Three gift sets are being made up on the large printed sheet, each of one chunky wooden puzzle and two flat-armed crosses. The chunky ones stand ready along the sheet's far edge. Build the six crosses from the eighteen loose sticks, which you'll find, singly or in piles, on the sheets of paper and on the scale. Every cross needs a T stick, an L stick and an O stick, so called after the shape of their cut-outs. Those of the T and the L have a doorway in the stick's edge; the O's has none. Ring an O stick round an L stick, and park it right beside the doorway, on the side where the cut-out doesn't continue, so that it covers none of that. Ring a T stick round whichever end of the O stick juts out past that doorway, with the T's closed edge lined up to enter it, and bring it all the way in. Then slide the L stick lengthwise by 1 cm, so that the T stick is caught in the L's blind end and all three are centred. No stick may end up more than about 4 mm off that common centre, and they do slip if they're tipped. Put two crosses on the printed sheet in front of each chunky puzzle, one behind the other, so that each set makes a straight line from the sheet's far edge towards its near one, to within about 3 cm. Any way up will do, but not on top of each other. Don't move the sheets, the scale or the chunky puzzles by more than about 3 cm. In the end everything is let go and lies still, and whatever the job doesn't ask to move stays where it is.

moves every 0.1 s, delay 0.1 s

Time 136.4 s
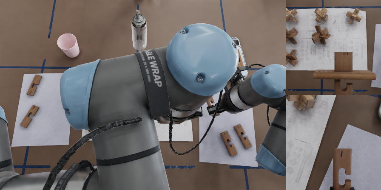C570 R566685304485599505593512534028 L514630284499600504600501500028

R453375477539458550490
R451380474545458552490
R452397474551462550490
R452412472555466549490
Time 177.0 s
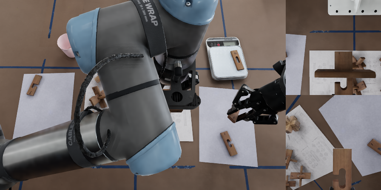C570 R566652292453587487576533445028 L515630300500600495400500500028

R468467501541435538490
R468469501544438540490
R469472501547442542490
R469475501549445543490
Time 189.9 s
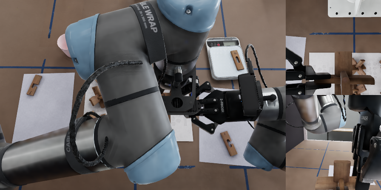C570 R521630290404529501500497600010 L514630298500600495400500500028

L499481508
L488478512500492500500
L477477515500485500500
R503503505504501497491 L452484518500469501500
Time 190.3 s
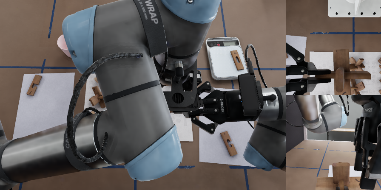C570 R521630290404529501500497600010 L514628299500600495400500499046

R506506510508502494491 L431493519500455502500
R512516521516504487491 L412505520500444503500
R517524530523505481491 L401512520501436503500
R522540538528505475491 L394520520501432503500
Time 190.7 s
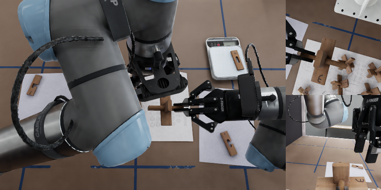C570 R522632292406534505501490600010 L500624304500600496406499466046

R525553543531505470491 L391526520501430503500
R527570545532503467491 L390533520501429502500
R528584546532502465491 L389538520501429502500
R528599545530501464491 L389544520501429502500
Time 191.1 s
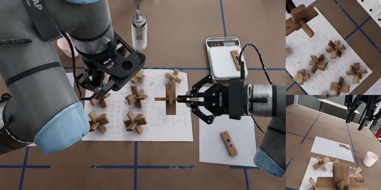C570 R527644302416551519501466594010 L474630309500600497440498420046

R529611545528500463491 L389549520501428502500
R525610538524499467491 L389556520501428502500
R521604532519498472491 L388561519501428502500
R515583521513498480491 L391566519501430501500
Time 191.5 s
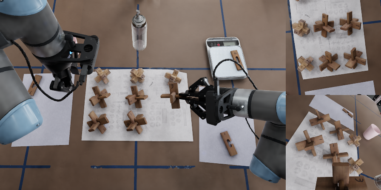C570 R533669313434567534488446583010 L448642314500600498496498400046

R510564513508499487491 L393569518501432501500
R506544506504499493491 L393576518501432501500
R503530503502500496491 L391582518501431501500
R501519501 L391588518501431501500
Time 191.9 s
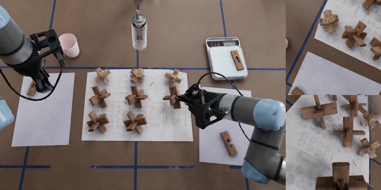C570 R536686317443572539480441578010 L423659319500600499551499414046

R500512500 L392592518501431501500
R500507499 L407581515501442500500
R500503499 L423568512500452500500
R500502499 L447546507500468500500
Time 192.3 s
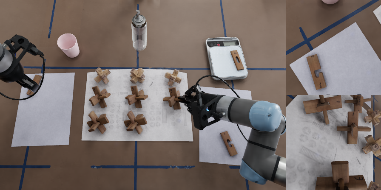C570 R537689317444572540479441578010 L399679324500600500589500454046

L466528504500480500500
R500501499500500500523 L481515501500489500500
R500501499500500500523 L490508500500495500500
R500500500500500500523 L494504500
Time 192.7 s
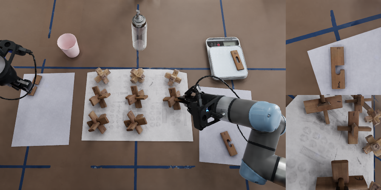C570 R537689317444572540479441578010 L389688325500600500596500473046

R500500500500500500523 L496502500
R500500500500500500515 L497501500
hold
hold
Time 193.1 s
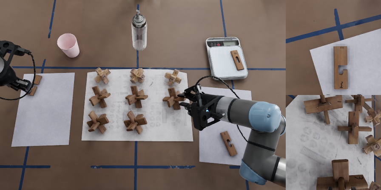C570 R537689317444572540479441578032 L388689325500600500597500475046

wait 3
R502497499
R504494497
R510484493
R515475489
R525462491496504501500
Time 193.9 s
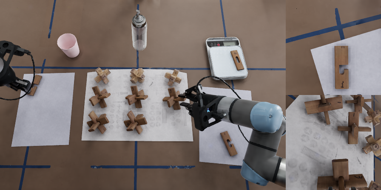C570 R537688316444572540479441578032 L388689325500600500597500475046

R533453495491508501500
R547451510480521501510
R559452524469533501510
R572461538459547500510
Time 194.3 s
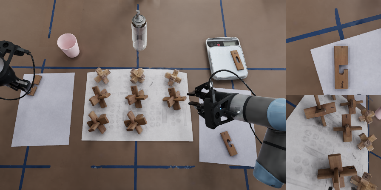C570 R545679315446575538485447583032 L388689325500600500597500475046

R582468548453558499510
R586479553453565497500
R588488556454569495500
R587499556459572492500
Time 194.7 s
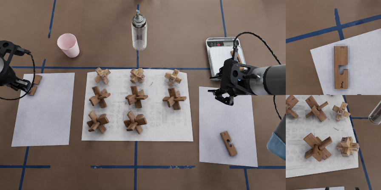C570 R563672326462588528525480595042 L388689325500600500597500475046

R587508556462574490500
R585519555467574487500
R584527554471574485500
R570527546478562486500
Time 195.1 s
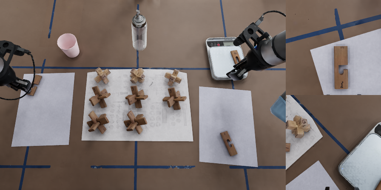C570 R584674340483598514575504566042 L388689325500600500597500475046

R558525538483551487500
R539517525489534491500
R524510516494521494500
R513505509497512497500
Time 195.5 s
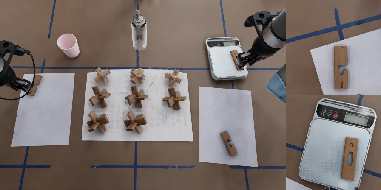C570 R599680349498600502596502526042 L388689325500600500597500475046

R506501505499506498500
R503500503499503499500
R501499502
hold
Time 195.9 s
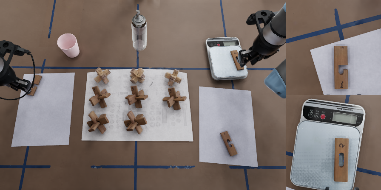C570 R601681350500600500598500519042 L388689325500600500597500475046

hold
hold
hold
hold
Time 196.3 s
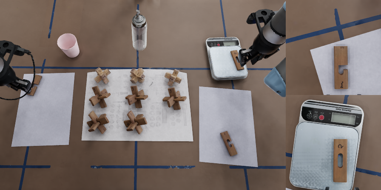C570 R601681351500600500598500519042 L388689325500600500597500475046

hold
R500502501 L500503501
R499504503 L501507502
R498513507 L501517505
R497521511 L503527507500499500500
R496529512 L503532507
R496534512 L503534507
